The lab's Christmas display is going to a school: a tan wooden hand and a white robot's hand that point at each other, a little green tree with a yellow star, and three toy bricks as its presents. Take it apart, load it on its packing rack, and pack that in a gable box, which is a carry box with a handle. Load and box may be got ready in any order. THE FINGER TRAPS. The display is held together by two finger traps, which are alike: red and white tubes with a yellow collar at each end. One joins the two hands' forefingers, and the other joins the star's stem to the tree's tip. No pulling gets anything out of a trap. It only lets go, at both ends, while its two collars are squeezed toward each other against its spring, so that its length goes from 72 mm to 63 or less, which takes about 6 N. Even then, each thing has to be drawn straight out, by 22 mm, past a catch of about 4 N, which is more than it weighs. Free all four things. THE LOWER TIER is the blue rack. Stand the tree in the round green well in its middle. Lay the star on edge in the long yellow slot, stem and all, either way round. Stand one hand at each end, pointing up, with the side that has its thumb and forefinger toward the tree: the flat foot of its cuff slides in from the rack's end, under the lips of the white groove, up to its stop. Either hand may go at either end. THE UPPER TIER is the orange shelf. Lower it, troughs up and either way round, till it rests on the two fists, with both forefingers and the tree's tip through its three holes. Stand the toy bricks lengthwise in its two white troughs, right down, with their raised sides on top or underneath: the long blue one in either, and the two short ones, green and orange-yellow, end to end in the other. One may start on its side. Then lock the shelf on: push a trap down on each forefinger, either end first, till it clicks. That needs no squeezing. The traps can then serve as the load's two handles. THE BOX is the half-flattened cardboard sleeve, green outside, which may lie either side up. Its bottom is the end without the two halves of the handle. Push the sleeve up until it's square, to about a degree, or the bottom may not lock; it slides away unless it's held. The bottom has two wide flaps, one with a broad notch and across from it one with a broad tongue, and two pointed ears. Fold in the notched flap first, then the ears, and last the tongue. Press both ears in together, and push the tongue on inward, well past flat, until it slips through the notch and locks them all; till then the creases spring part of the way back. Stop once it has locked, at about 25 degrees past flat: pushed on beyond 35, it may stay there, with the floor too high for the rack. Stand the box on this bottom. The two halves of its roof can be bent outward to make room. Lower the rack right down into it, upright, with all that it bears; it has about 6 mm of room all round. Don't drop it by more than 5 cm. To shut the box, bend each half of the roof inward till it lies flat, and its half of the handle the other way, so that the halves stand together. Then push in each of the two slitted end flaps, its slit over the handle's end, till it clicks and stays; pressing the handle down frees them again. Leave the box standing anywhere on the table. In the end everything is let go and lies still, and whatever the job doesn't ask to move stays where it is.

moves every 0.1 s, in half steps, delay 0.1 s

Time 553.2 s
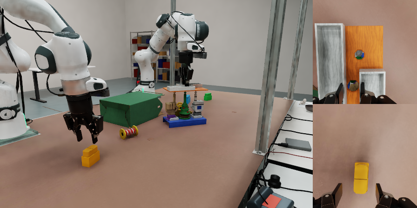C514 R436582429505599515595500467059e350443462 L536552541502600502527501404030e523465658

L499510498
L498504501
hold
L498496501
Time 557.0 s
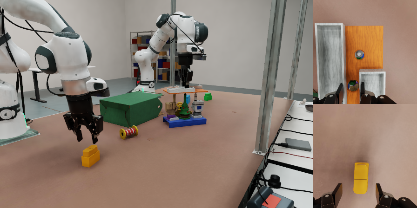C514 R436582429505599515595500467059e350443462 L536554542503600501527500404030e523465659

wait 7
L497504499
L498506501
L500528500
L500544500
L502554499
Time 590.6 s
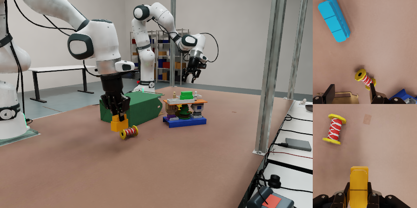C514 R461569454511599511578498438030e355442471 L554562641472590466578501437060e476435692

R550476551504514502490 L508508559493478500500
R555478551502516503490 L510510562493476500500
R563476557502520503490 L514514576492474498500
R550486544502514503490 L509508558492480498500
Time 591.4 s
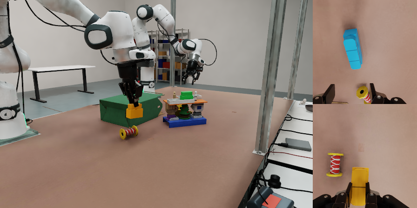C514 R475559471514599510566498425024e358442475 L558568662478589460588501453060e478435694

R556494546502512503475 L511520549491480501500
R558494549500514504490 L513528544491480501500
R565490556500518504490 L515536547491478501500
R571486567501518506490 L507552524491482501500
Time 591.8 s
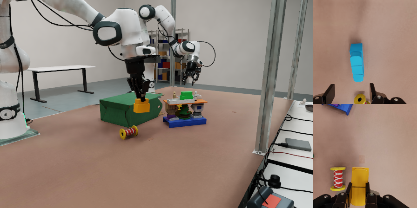C514 R481556479515599509561498421024e362444476 L559571671481588457592501461060e481435696

R573486570503518505490 L500566496491486501500
R574486567502518503490 L494576471494490501500
R573488566502518503490 L495556468494494501500
R571490567500518504490 L497532472496496500500
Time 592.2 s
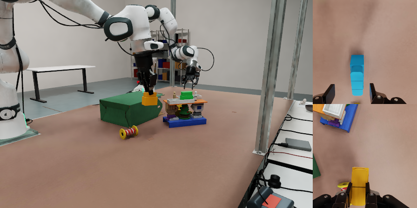C514 R490551490515598508553499415024e367446478 L559581674483588455594501467060e488435699

R571492569500518504490 L502510480495496499500
R572492571500518504490 L506496487496496498500
R570494572500518504490 L509490488496496498500
R571494569500518504490 L509490488496496498500
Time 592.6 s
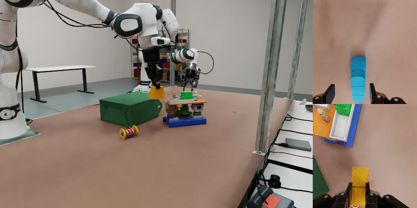C514 R498546502516598507545499411024e372450480 L558584672482587455594502466060e493436700

R554502547499512505490 L507490489496496498500
R556504546499512505490 L506492487496496498500
R559502551499514505490 L506492487496496498500
R565498561498516504490 L506492487496496498500
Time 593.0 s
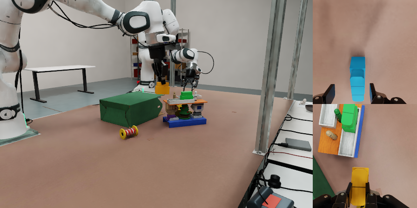C514 R504542511516598507539500408024e378454483 L558584672482587455594502466060e493436700

R554504549499512503490 L506492487496496498500
R557508554499512503490 L506492487496496498500
R559510555498514504490 L505492490496496498500
R557512552498514504490 L503494493
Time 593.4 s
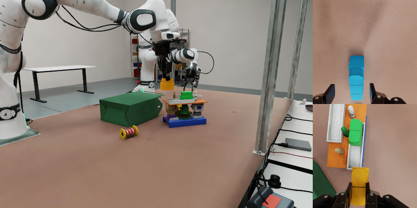C514 R511539520516598506533500406024e384459487 L559584671483587454594501467060e493436700

R550536544498510504490 L501494497
R542556531498508504490 L500496500
R533564515498506504490 L500496500
R524566504498504504490 L500496500
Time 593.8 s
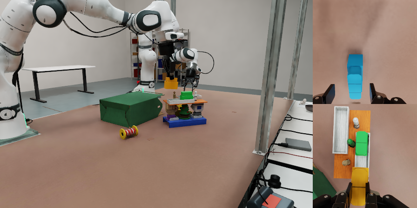C514 R516540527516598506529501404024e389465491 L559584671483587453595501468060e493436700

R518558498 L500496500
R516550500 L500496500
R516544500 L500496500
R515542502 L498496501
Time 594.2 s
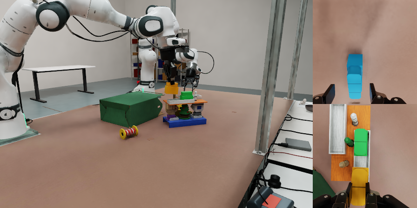C514 R516546527514599506528501404024e391468491 L559584671484587453595501468060e493436700

R515544502 L498496501
R514546503 L498496501
R513546502 L498496501
R511542503 L498498501
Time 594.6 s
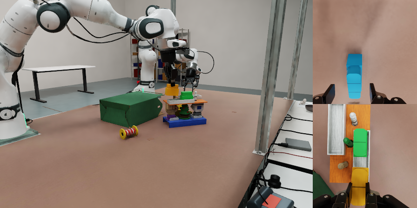C514 R517548527515599506528502404024e392469491 L559584670484587453595500468060e493436700

R510536501 L497498502
R508530502 L496498500
R508528502 L496500500
R508528502 L496500500
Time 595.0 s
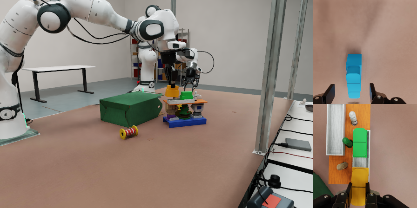C514 R517550527515599506528502404024e392469491 L560583671484587453595500468060e493436699

R508528502 L496500500
R508528502 L496500500
R508526502 L496500500
R505518501 L496500500
R504508500 L496500500
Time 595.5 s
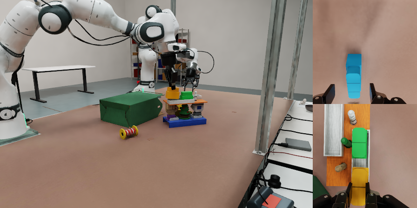C514 R518553528515599505527500404024e393470492 L560583671484587453595500468060e492436699

R503500498 L496500500
R503496498 L496500500
R503496498 L496500500
R503496498
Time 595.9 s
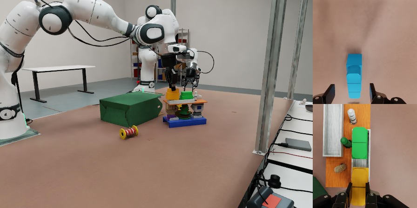C514 R518554528515599504527500404024e393471492 L559583671484587453595500468060e492436699

R503496498
R503496498
R503496498
R503496498
R502496499
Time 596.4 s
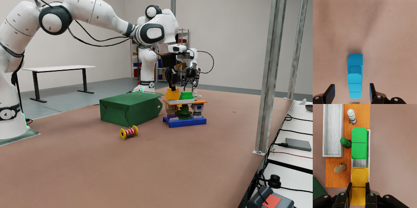C514 R518554528515599504527500404024e393471492 L559583671484587453595500468060e492436699

hold
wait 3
R501498502502500496490
R505494504502498492490
R505492504504498488490
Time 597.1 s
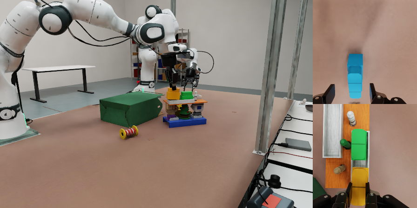C514 R519553528516599505527500404024e393471492 L559583671484587453595500468060e492436699

R501494502505496485490
R495498499503496489490
R488500496502496492490
R485498495
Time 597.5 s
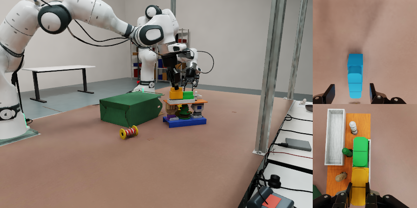C514 R522553529523597507528500404024e393470491 L559583671484587453595500468060e492436699

R486496497
R486496497
R486494497
R488494496
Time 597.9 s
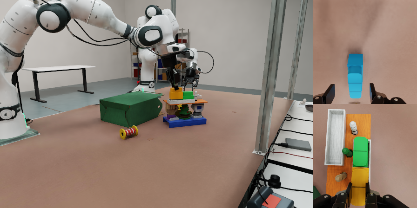C514 R522553529524597507528500404024e392469491 L559583671484587453595500468060e492436699

R488494496
R488494496
R488494496
R488494496
R486494497
R487496498
R490498499
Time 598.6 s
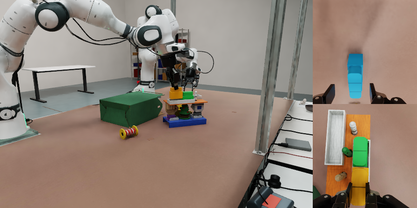C514 R521552529525597507528500404024e391468490 L559583671484587453595500468060e492436699

R493502500
R496502500
R497502502
hold
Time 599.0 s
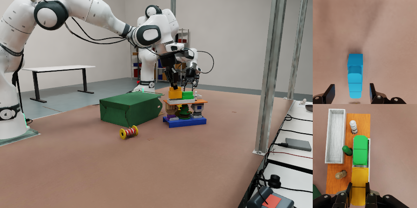C514 R520552529525597507529500404024e391467490 L559583671484587453595500468060e492436699

hold
hold
hold
hold
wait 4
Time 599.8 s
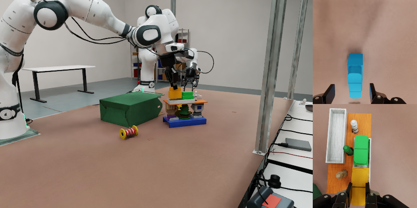C514 R520552529525597508529500404024e390467490 L559583671484587453595500468060e492436699

hold
R502502499
R504504500
R504508500
R507514500
R507520500
R507524500
R509526499
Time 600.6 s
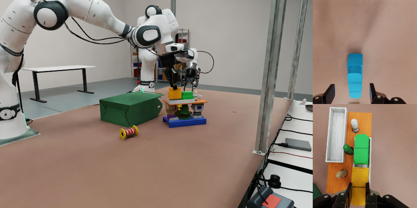C514 R520553529524597508530500404024e391467490 L559583671484587453595500468060e492436699

R510526501
R512528500
R513526502
R513532502
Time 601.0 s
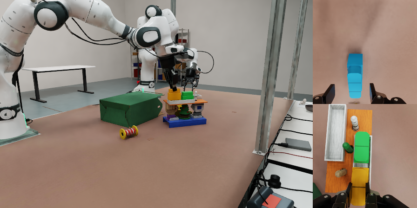C514 R520554529524597508530500405024e391467490 L559583671484587453595500468060e492436699

R513538502
R510542501
R500500500
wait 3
R503500501
R507500500
R510500501
R513500502502500499490
R515500502
R517502501503500498490
R518508503
R517514501
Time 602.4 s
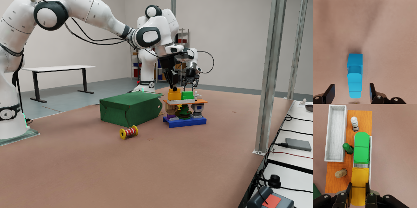C514 R520554529525597508530500405024e391467490 L559583671484587453595500468060e492436699

R516516504
R515522505
R513526506
R512526504
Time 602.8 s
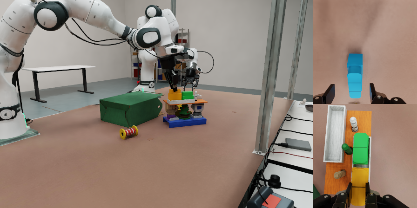C514 R520555528525597508530500405024e391467489 L559583671484587453595500468060e492436699

R511528503
R513528502
R512526500
R513520502
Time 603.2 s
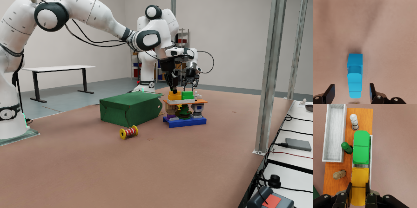C514 R520558529525597509530501405024e391468489 L559583671484587453595500468060e492436699

R513516502
R513512502
R513510502
R513510502
R513510502
R513510502
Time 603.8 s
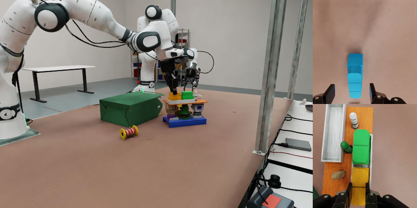C514 R520559529525596509530501405024e392468489 L559583671484587453595500468060e492436699

R510508501
R510508501
R510508501
R507506500 L497520488
R504504500 L493542476500502500500
R503504501500500500514 L490554469
